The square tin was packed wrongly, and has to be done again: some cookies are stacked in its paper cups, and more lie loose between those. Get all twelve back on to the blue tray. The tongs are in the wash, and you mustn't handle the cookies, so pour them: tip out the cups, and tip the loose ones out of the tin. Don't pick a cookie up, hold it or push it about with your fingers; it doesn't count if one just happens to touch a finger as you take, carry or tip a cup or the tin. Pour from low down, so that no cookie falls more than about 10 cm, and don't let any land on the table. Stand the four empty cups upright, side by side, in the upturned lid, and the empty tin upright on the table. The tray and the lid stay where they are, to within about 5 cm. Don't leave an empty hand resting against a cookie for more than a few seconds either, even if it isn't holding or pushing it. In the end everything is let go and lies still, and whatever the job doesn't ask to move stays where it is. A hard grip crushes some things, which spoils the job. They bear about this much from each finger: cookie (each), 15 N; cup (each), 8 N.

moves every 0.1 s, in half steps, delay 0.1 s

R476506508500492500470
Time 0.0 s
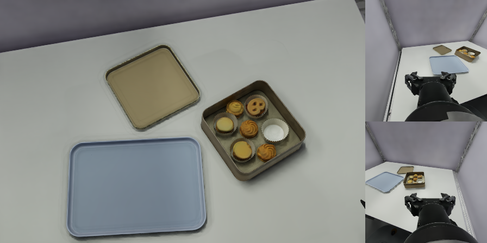C566 R602713313465560572590501543102e621673171 L429716276502559581600500498102e460663134

R454514517500484500470
R412524534500470500478
R381532544502458502494e592524605
R365534553502448502500e604526645
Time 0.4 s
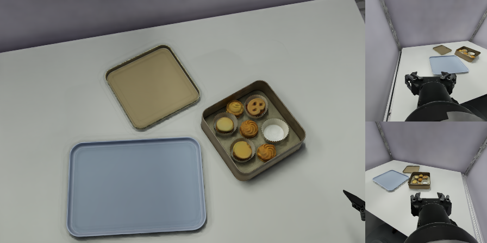C566 R589716319454559566582501557073e628676181 L429716276502559581600500498102e460663134

R367542556500444500500
R387532557500444500500
R412528554500446500500
R445522552500446498500
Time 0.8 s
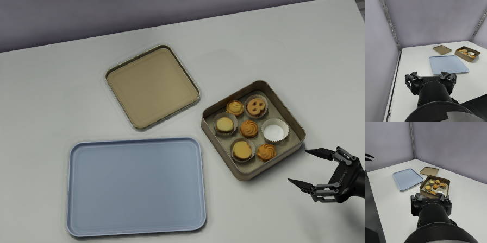C566 R563723331430558543553502585073e644681214 L429716276502559581600500498102e460663134

R466518548499446496500e518486669
R478514553500442492500e494486676
R478512553500436490500
R479510555500434490500
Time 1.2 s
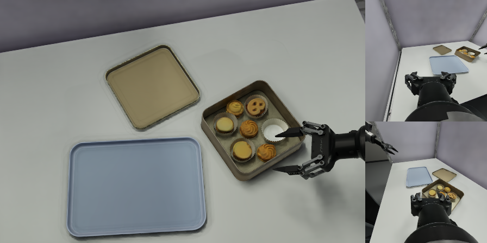C566 R553726340421560508511501599073e645680249 L429716276502559581600500498102e460663134

R476508552500434490500
R478506551502438490500e427434673
R479504547502440490500e444376674
R498512540505448487500
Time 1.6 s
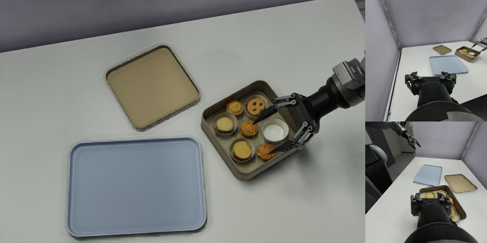C566 R544726349429564471463500593073e630672284 L429716276502559581600500498102e460663134

R503512537505452485500e421346635
R509512528505466487500e424378597
R515510525505476487500e432408566
R517508518504490491500
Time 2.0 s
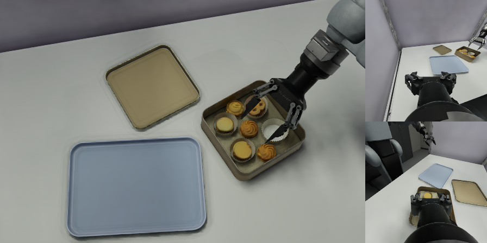C566 R540727353443568454437500578073e618648307 L429716276502559581600500498102e460663134

R511506508501498494500
R504504501
hold
hold
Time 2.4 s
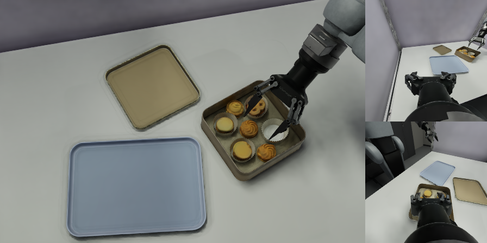C566 R542728355447570453435502576073e614644310 L429716276502559581600500498102e460663134

hold
R495514495
R490528490
R483548480
R478558475
R479558473e488516500
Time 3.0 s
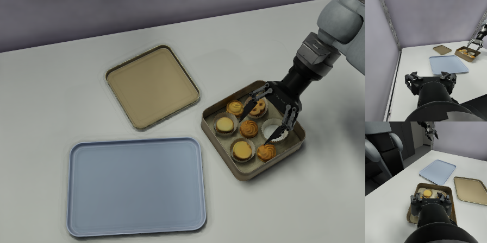C566 R539734353446570453435501576073e613646310 L429716276502559581600500498102e460663134

R480554478e488514500
R489542484
R490530488
R495518493500502498495
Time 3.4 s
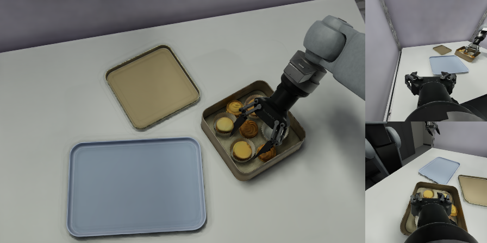C566 R535743349447570453435502576073e610649310 L429716276502559581600500498102e460663134

R499512496500502500495
R501506496500500500495
R502504498500500500495
R502502500500500500495
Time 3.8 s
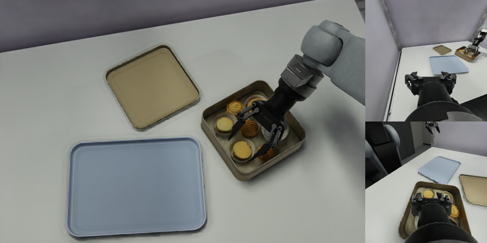C566 R534745348446570453435502576067e610650310 L429716276502559581600500498102e460663134

R502502500500500500495
R502502500500500500495
R502502498500500500495
R502500500500500500495
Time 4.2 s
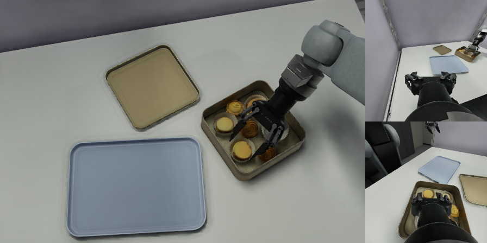C566 R535745348446570453435501576061e610650310 L429716276502559581600500498102e460663134

R500500500500500500495
R500500500500500500495
R500500500500500500495
R500500500500500500495
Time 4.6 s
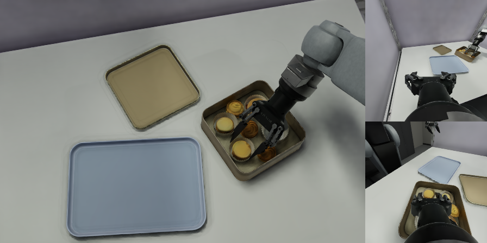C566 R535745348446570453435501576056e610650310 L429716276502559581600500498102e460663134

R500500500500500500495
R502486500500500500508
R504470501
R507448505
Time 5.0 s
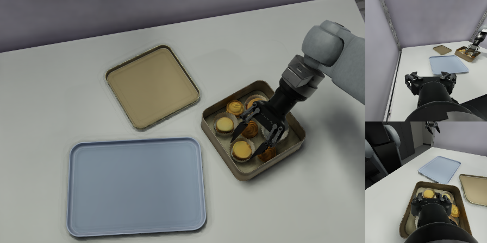C566 R535744348447570453435502576056e611649310 L429716276502559581600500498102e460663134

R505432507
R502434509
R500444508
R473464501500506500500
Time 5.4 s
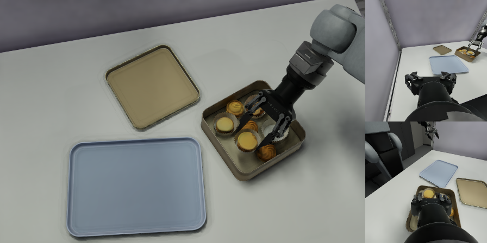C566 R537733349447570453435502576056e615643310 L429716276502559581600500498102e460663134

R447478498502512502500e507476503
R403486485501522504500e506484501
R376490478500530502500
R358490466501528504500
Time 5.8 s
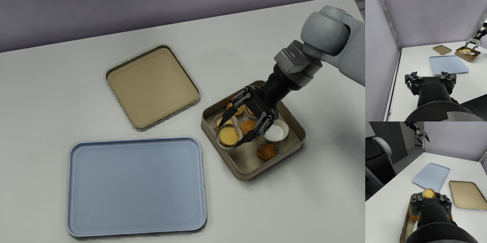C566 R523729350440570462448501585056e617640310 L429716276502559581600500498102e460663134

R350490465501530504500
R343496461503528505500e476546497
R339502460505526505500e462564497
R337508460508526510500
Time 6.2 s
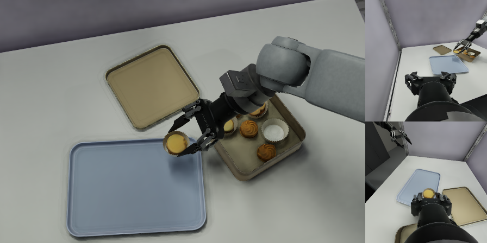C566 R494730345432571481470497595056e613645310 L429716276502559581600500498102e460663134

R342512463513522509500
R378514466517510507500
R407508474523500509500e453544493
R436510485541484510500e471534492
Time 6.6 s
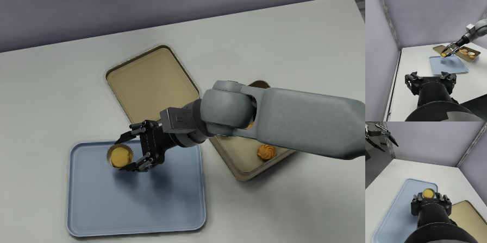C566 R467732340426568498483484597056e602655310 L429716276502559581600500498102e460663134

R442510485556472515500
R454510485566464515500
R467514483571458510500
R482508488572456508500
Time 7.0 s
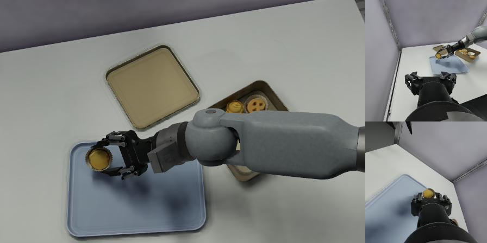C566 R456732338419558510468442574056e597659309 L429716276502559581600500498102e460663134

R491502494570458508500e497494504
R502504502577458505500e502496500
R504504501580456505500
R504506501585458504500
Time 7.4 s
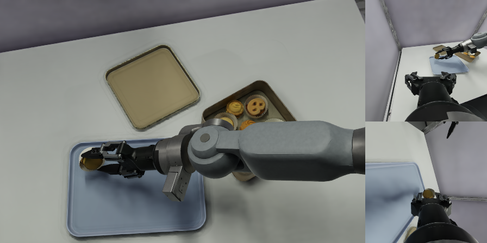C566 R453731335412546512456412517056e595657310 L429716276502559581600500498102e460663134

R501504504589460503500
R498502498587462503500e489496504
R500502500583466504500e492502500
R502502500571474504500
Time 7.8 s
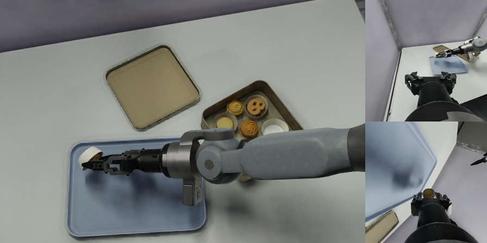C566 R453731332407535512464423447056e593655312 L429716276502559581600500498102e460663134

R502506498563478502500
R500500500544484503500
R500502502526492501500e498508498
R500500502514496501500e505510497
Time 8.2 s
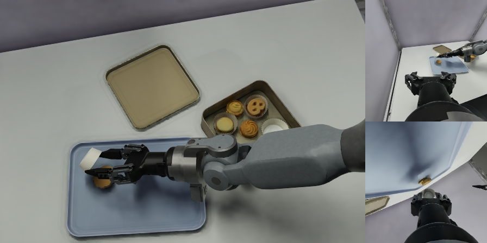C566 R453732330405528511476450417056e591654313 L429716276502559581600500498102e460663134

R499498504
R501498506
R501496506
R501498504
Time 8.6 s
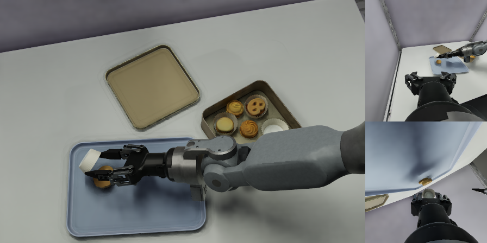C566 R453732330405528511477453415056e591655312 L429716276502559581600500498102e460663134

R499498504
R499498504
hold
hold
hold
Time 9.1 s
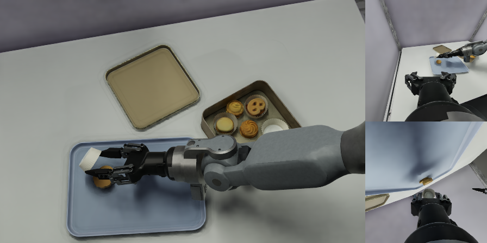C566 R453732331405528511476454415056e591655312 L429716276502559581600500498102e460663134

hold
R500494508486506499500
R503490517474512499500
R508480532451524501500
R512474545431532501500
R515468558416544504500
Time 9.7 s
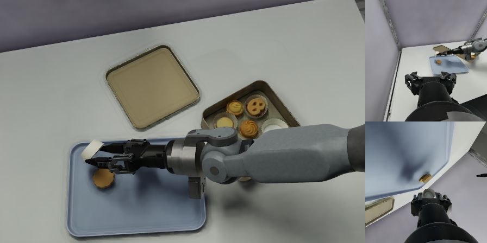C566 R454730337407533515466432435056e594656311 L429716276502559581600500498102e460663134

R515466568407552504500e539530479
R515468568405556508500e529542475
R514464574404562512500
R514474572412560513500
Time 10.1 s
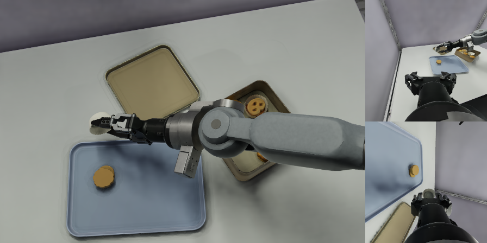C566 R458724354414544525457410511056e600660308 L429716276502559581600500498102e460663134

R514482574420558513500
R516498574422560511500
R515504578426564512500e463546481
R516514583426570516500e449550478
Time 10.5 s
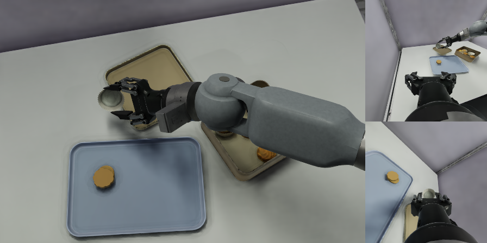C566 R463723372423555533485435575056e597666306 L429716276502559581600500498102e460663134

R518522587423574518500
R518528585432570515500
R517528581440568517500
R513534558455552514500
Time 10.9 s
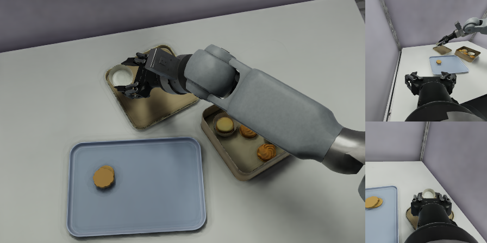C566 R469729389435566538536482591056e585673303 L429716276502559581600500498102e460663134

R510536543468538508500
R504538521483520503500
R497538504496506501500e491488506
R500542500e500488508
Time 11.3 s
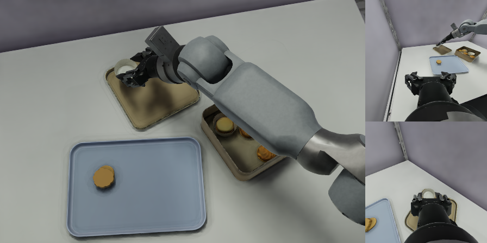C566 R470736395440570539557502582056e575675301 L429716276502559581600500498102e460663134

R508548502
R506538501
R497528495
R497516495500498500518
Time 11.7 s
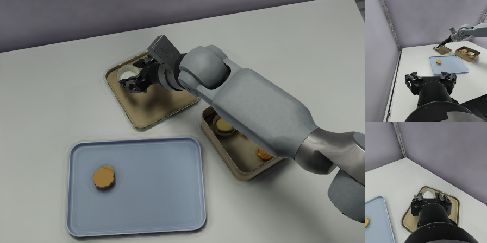C566 R472744396441570540558501582056e574674302 L429716276502559581600500498102e460663134

R497508495500498500518e501492506
R497502495500498500514e501492506
hold
R504500503
